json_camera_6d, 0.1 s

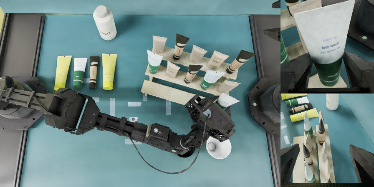R 268 -149 423, -78 -19 60, 41 -88 24, 62. L 258 30 664, 70 -53 47, 68 71 -21, 36. Camera 778, -3 -27 -96
{"right": {"position": [0.268, -0.149, 0.423], "rotation": [-0.484, -0.429, -0.763, 0.406, -0.882, 0.239], "gripper": 0.062}, "left": {"position": [0.258, 0.030, 0.664], "rotation": [0.225, -0.466, -0.856, 0.675, 0.708, -0.208], "gripper": 0.036}}

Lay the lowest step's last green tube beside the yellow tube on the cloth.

{"right": {"position": [0.268, -0.149, 0.423], "rotation": [-0.485, -0.429, -0.762, 0.405, -0.882, 0.239], "gripper": 0.062}, "left": {"position": [0.239, 0.047, 0.657], "rotation": [0.248, -0.538, -0.805, 0.699, 0.675, -0.236], "gripper": 0.025}}
